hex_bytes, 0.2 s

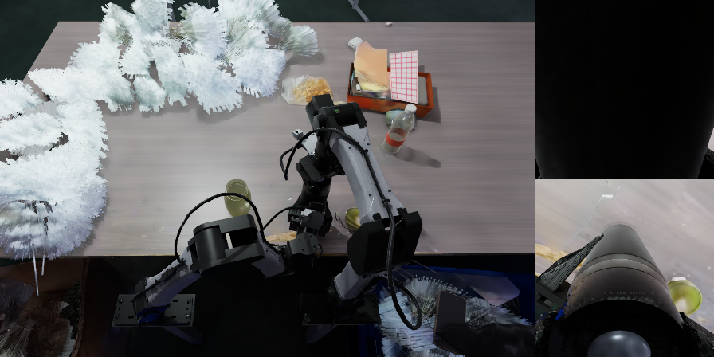R 137 695 449, -1 100 9, 88 -3 48, 67. L 137 815 447, 22 1 98, 98 1 -22, 74. Camera 912, 1 84 54, 100 -1 0

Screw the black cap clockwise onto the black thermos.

8008008007F980C8EE53C8007FB80080B7FF801A5C
